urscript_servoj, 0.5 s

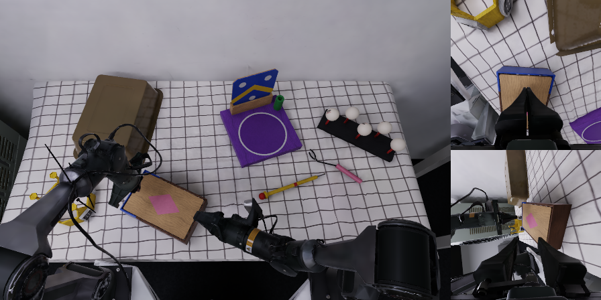R joints 75 94 -20 16 -47 81, 140 46 123, 41 83 -38, -15 -35 -92, 35. L joints -15 83 -47 -3 56 -82, 231 230 101, 1 -1 -100, 92 -38 1, 0. Camera 0 3 850, 41 -2 -91, -1 -100 1
servoj([1.3059, 1.6323, -0.3478, 0.2749, -0.8278, 1.4093]) # right
rq_move(167) # right
servoj([-0.2652, 1.4502, -0.8265, -0.0461, 0.9697, -1.4232]) # left
rq_move(255) # left

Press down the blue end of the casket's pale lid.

servoj([1.3152, 1.6508, -0.3505, 0.2798, -0.8465, 1.4318]) # right
rq_move(169) # right
servoj([-0.2652, 1.4501, -0.8255, -0.0441, 0.9721, -1.4246]) # left
